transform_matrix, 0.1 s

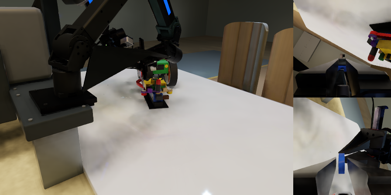R 315 -11 181, -38 83 -41, 29 53 80, 18. L 308 19 169, -7 -87 -49, 88 18 -45, 14. Camera -146 -737 383, 56 74 -37, 79 -61 0
right matrix: -0.878 0.292 -0.380 0.315 -0.184 0.527 0.830 -0.011 0.443 0.798 -0.409 0.181; gripper: 0.018
left matrix: -0.478 0.875 -0.069 0.308 0.462 0.185 -0.867 0.019 -0.747 -0.447 -0.493 0.169; gripper: 0.014

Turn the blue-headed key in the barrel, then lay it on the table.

right matrix: -0.882 0.288 -0.374 0.316 -0.182 0.523 0.833 -0.011 0.435 0.802 -0.408 0.180; gripper: 0.015
left matrix: -0.478 0.876 -0.070 0.308 0.463 0.184 -0.867 0.018 -0.746 -0.447 -0.493 0.169; gripper: 0.000
